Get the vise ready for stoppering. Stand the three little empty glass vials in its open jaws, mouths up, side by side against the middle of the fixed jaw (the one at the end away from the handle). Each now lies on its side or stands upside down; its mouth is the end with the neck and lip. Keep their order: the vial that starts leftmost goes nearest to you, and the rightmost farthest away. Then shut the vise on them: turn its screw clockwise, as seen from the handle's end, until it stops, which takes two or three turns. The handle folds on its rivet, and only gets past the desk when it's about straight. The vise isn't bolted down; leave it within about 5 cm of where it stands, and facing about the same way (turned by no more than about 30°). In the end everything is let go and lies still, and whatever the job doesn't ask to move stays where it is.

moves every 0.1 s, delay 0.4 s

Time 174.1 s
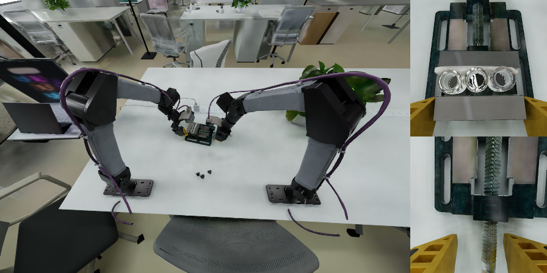C557 R513635336462592502520507598043 L475632348562576481472499404080

R498478522538507496500
R498476521539508496500
R499473521539508497500
R500477519539508496492
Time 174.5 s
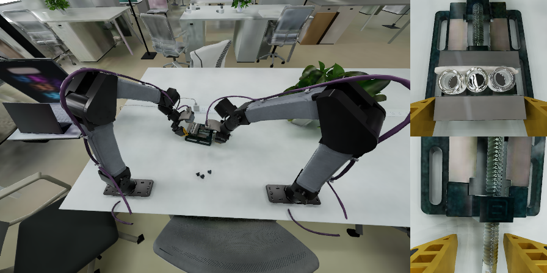C557 R512635337467591525519480596043 L475632348562576481472499404080

R502480518539508495492
R502478517540508496491
R502475516540509497495
R503474514539509497493
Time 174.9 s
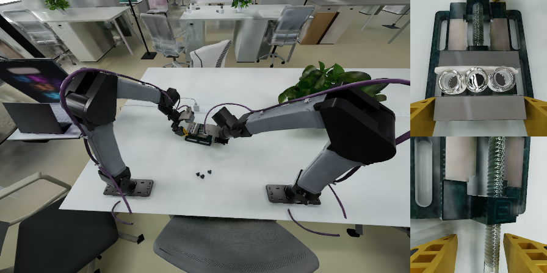C557 R513636338474584548517455588040 L475632348562576481472499404080

R504476512539509497495
R506479511531509499484
R506480509523509501484
R505481507515508502486
